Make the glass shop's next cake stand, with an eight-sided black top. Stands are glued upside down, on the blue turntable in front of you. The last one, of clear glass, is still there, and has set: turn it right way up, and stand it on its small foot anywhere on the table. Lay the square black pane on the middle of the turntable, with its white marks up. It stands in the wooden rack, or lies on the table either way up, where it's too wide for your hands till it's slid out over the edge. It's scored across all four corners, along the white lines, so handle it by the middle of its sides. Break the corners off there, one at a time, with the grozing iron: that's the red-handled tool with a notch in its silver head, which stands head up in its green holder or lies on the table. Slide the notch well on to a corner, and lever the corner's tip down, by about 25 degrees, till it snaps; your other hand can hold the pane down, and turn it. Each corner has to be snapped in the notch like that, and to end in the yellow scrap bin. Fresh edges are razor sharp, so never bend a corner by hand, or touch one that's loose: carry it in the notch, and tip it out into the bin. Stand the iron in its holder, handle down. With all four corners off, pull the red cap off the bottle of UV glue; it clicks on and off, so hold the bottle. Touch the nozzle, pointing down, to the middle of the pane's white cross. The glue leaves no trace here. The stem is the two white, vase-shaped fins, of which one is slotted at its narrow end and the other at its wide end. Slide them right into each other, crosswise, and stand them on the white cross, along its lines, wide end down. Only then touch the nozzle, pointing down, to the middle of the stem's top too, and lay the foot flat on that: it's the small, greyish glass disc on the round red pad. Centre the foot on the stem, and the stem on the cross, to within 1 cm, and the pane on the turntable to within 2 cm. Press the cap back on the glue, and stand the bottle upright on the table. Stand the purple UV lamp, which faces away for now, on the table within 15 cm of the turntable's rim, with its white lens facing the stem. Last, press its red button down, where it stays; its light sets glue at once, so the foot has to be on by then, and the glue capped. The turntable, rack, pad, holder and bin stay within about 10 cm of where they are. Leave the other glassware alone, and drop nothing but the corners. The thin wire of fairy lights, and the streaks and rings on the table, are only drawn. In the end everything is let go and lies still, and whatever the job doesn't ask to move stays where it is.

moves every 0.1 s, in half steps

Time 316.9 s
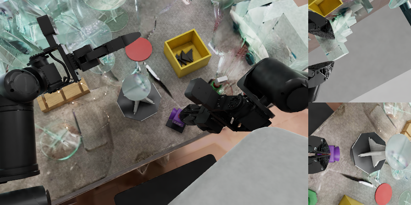C572 R522682299454585523546501589000e629624281 L493635341591493542516415450048e436630237

R514450509502500501540
R529434516502500501540
R548434528504500501533
R559442532504500501515
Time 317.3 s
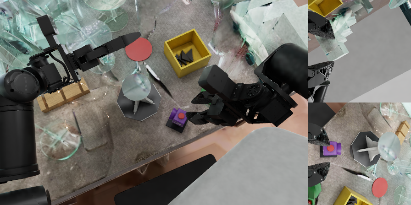C572 R530670302453585523546501589037e636613283 L493635341591493542516415450048e436630237

R554456526502502501505
R540466519
R530478512
R522484509
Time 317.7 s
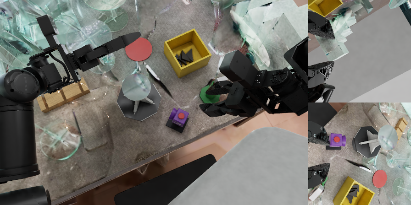C572 R537664305453585524546501589039e644601280 L493635341591493542516415450048e436630237

R511492506e506490496
R501496503e498506499
R496498499
hold
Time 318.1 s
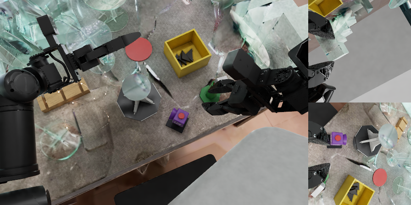C572 R538663306453585524546500589039e645599279 L493635341591493542516415450048e436630237

hold
hold
hold
hold
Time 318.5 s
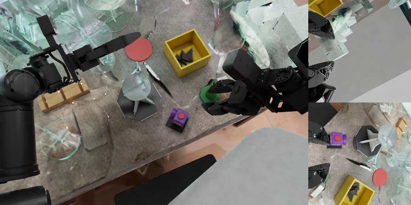C572 R538663306453585524546501589039e645599279 L493635341591493542516415450048e436630237

hold
hold
hold
hold
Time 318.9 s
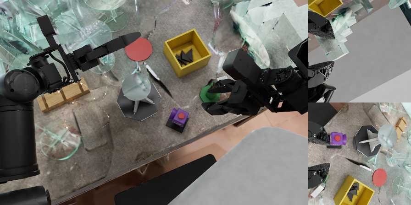C572 R538663306453585524546501589039e645599279 L493635341591493542516415450048e436630237

hold
hold
hold
hold
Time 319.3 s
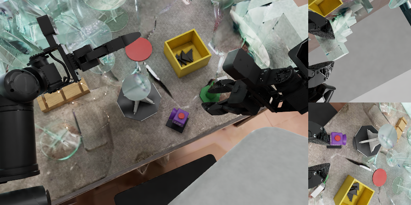C572 R538663306453585524546501589039e645599279 L493635341591493542516415450048e436630237

done
